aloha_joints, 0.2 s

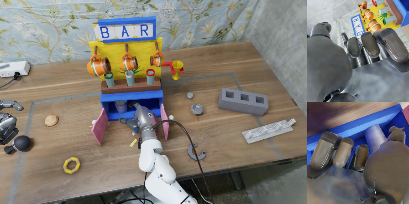R joints -61 7 -30 -92 -51 -30 -14, 578 48 55, 51 55 -66, -74 67 -1, 62, tips -61 -124 237, -60 -201 238, -22 -139 139, -2 -145 133, 13 -153 127. L joints 89 44 -33 -116 -58 0 -38, 410 289 399, -6 -98 18, 96 -10 -28, 27, tips -52 152 217, -52 190 218, -21 150 135, -3 156 125, 14 163 110. Camera 108 26 793, 57 -12 -82, -20 -98 0
[1.561, 0.763, -0.583, -2.022, -1.010, 0.006, -0.658, 0.29, -0.052, 0.152, 0.217, -0.052, 0.190, 0.218, -0.021, 0.150, 0.135, -0.003, 0.156, 0.125, 0.014, 0.163, 0.110, -1.072, 0.128, -0.517, -1.614, -0.884, -0.523, -0.252, 0.66, -0.061, -0.124, 0.237, -0.060, -0.201, 0.238, -0.022, -0.139, 0.139, -0.002, -0.145, 0.133, 0.013, -0.153, 0.127]

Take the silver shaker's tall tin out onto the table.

[1.561, 0.763, -0.583, -2.022, -1.010, 0.006, -0.658, 0.31, -0.052, 0.152, 0.217, -0.052, 0.189, 0.218, -0.021, 0.150, 0.135, -0.003, 0.156, 0.126, 0.014, 0.163, 0.110, -1.050, 0.130, -0.524, -1.593, -0.874, -0.524, -0.267, 0.69, -0.061, -0.125, 0.237, -0.060, -0.201, 0.238, -0.022, -0.139, 0.139, -0.002, -0.145, 0.134, 0.013, -0.153, 0.127]
